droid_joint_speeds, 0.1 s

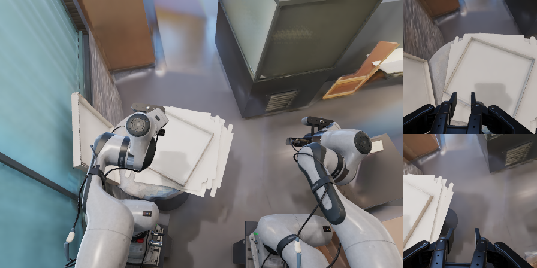R joints 5 -55 -22 -165 2 133 -14, 364 -344 347, 41 25 -88, 6 -97 -25, 38. L joints 4 -61 -15 -165 -4 130 -5, 352 275 364, 42 13 -90, 2 -99 -13, 28. Camera -130 33 1286, 47 2 -88, 8 -100 2

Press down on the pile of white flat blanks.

[0.28, 0.25, -0.44, -0.03, 0.22, 0.20, -0.28, 0.58, -0.05, 0.30, -0.47, 0.10, -0.02, 0.03, -0.37, 0.68]
